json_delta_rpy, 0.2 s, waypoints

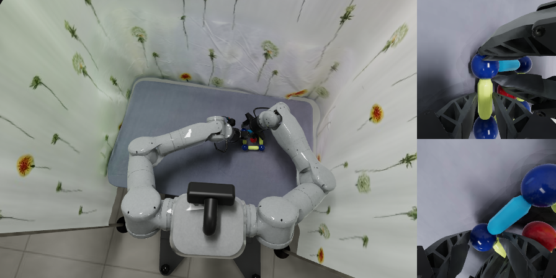R 433 -163 29, 1 37 -93, -76 -60 -25, 42. L 395 -158 23, 13 -59 -79, 2 -80 60, 18. Camera -5 8 1216, 31 1 -95, 7 -100 1

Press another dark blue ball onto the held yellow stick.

{"right": {"position": {"x": 0.7, "y": -10.0, "z": 20.0}, "rotation": {"roll": -0.2, "pitch": 0.0, "yaw": -0.7}, "grip": 0.52}, "left": {"position": {"x": 0.9, "y": -1.0, "z": 1.1}, "rotation": {"roll": 0.0, "pitch": 0.0, "yaw": -0.5}, "grip": 0.05}}
